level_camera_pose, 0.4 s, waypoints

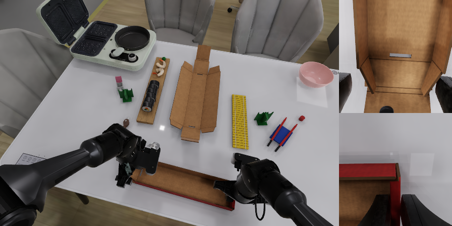R 193 670 139, 0 100 1, 96 0 -27, 9. L -114 657 230, 1 100 2, -27 3 -96, 83. Camera 695, 0 83 55, 100 0 0
R548667285500600501596500473009 L472664307501600502473503404083

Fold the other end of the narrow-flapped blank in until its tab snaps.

R548667285500600501596500473000 L471666307500600501473501404083
